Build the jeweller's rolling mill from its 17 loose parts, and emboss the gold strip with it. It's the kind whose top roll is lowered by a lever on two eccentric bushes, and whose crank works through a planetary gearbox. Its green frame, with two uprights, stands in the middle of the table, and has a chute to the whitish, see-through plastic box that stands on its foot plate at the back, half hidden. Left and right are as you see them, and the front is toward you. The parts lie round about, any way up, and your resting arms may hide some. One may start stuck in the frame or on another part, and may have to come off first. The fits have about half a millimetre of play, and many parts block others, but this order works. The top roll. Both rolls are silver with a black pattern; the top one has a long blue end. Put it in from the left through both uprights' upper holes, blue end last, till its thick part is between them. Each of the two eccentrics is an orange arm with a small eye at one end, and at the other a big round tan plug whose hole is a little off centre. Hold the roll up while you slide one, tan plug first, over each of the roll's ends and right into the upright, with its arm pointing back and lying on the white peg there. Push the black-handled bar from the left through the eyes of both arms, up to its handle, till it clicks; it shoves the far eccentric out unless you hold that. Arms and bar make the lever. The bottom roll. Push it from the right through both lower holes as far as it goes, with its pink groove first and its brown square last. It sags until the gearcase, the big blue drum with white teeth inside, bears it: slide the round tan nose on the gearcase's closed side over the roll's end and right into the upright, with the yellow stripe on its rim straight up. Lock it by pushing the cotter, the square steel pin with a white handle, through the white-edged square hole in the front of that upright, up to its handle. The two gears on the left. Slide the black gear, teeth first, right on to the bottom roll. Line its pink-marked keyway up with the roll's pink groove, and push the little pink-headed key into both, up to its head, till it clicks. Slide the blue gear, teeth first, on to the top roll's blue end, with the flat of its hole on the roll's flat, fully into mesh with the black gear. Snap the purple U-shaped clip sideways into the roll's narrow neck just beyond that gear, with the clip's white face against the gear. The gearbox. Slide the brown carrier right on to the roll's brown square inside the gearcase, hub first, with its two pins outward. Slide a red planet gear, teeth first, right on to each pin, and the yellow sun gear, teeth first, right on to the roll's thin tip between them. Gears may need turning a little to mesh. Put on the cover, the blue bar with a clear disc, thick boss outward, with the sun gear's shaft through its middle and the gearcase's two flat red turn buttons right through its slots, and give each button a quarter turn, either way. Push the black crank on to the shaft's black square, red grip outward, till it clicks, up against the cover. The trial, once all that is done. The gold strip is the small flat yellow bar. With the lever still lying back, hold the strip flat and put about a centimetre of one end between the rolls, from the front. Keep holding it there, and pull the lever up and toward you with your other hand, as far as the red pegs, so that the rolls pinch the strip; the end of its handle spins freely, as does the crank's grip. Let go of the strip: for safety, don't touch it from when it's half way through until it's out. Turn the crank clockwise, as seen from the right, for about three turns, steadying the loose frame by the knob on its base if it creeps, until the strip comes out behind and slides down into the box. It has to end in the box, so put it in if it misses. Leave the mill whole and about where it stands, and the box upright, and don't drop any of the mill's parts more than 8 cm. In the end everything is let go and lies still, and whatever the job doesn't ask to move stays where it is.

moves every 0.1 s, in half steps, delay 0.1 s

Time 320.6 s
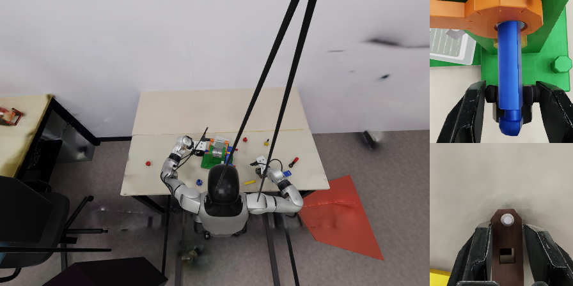C562 R563777351478587545590501543024e586724294 L480758373558582504479519404039e441721328

R500500502502498500478
R500500502502498500478
R500498502502498500478
hold
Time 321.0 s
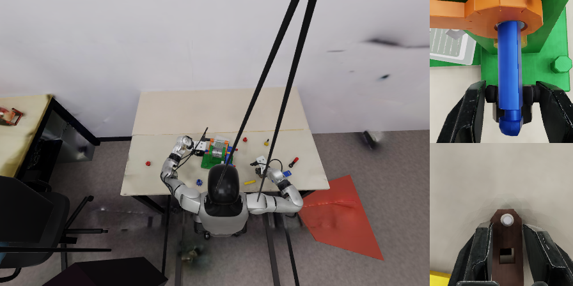C562 R563777351477586545590501543024e587723294 L480758373558582504479519404039e441721328

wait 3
R502474500
R500450500
R479458503499504518490
R460478509498508536490
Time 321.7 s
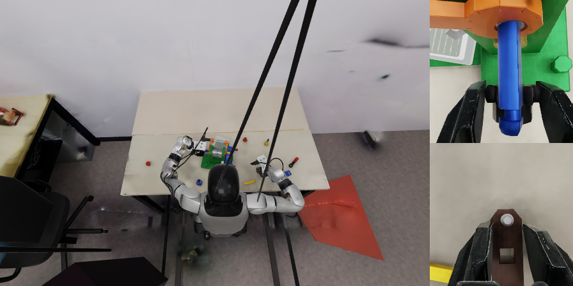C562 R563772351476586545590502543024e587722294 L480758373558582504479519404039e441721328

R451492516498510546490
R452492518498512548490
R452490520500512549490
R450488520500510549490
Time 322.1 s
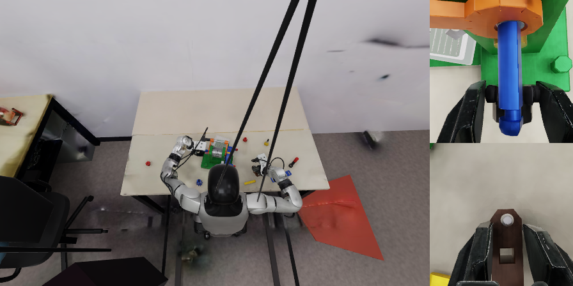C562 R554772353457578546589528536024e586726294 L480758373558582504479519404039e441721328

R452484520500510549490
R454482523500510549490
R454480521500510549490
R454476523502508549490
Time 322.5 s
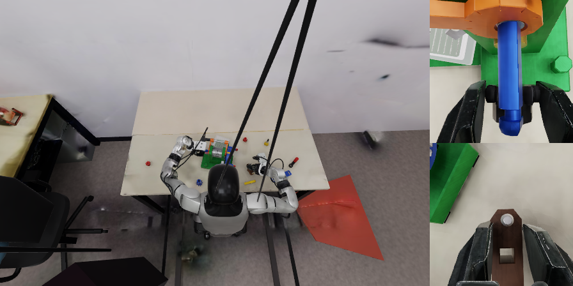C562 R545771356440564549580552530024e583732295 L480758373558582504479519404039e441721328

R456474521502508549490
R458472521501508551490
R460470522499508551490
R462468522501508551490
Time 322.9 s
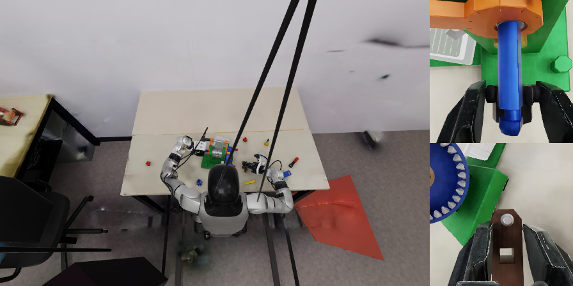C562 R538768359428545552564573526024e580737295 L480758373558582504479519404039e441721328

R464466522501508551490
R466466521502508549490
R468464523502508549490
R470464521501508551490
